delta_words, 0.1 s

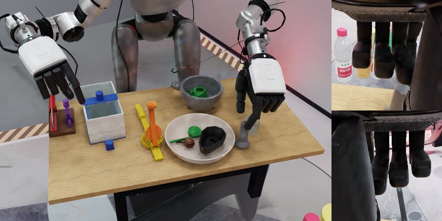R -219 514 707, 41 91 -4, 55 -29 -78, 45, tips 6 83 207, -10 179 199, -14 78 131, -32 79 122, -51 87 115. L 210 601 739, -55 83 -4, -11 -2 99, 49, tips -54 -85 193, -71 -184 184, -50 -79 119, -66 -78 108, -83 -83 96. Camera 874, 0 62 79, 100 0 0

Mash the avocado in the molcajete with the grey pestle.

R right 0 tipaway 0 open 9t500501500m500500500 L right 9 up 1 near 3 ccw 1 open 9t500499500i500501500m500500500r500500500
